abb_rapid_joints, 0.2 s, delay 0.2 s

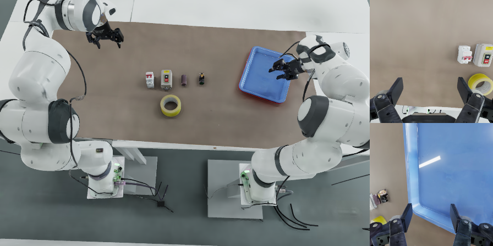R joints -4 -4 -16 -134 40 125 -25, 502 -469 122, 19 51 -84, -27 -79 -54, 64. L joints 3 -12 -13 -114 -3 104 -10, 502 357 282, 1 0 -100, 9 -100 0, 89. Camera -183 -6 1142, 35 0 -94, 4 -100 2
T_ROB_R: MoveAbsJ [-3.5,-4.1,-16.3,-134.1,39.7,125.3,-25.3], vmax, fine, tool0;
T_ROB_R: g_MoveTo 63.5;
T_ROB_L: MoveAbsJ [3.1,-11.9,-12.7,-114.2,-3.2,104.1,-10.1], vmax, fine, tool0;
T_ROB_L: g_MoveTo 88.8;

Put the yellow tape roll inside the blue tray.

T_ROB_R: MoveAbsJ [-0.9,-11.7,-10.8,-142.2,34.1,131.5,-15.9], vmax, fine, tool0;
T_ROB_R: g_MoveTo 63.7;
T_ROB_L: g_MoveTo 88.7;
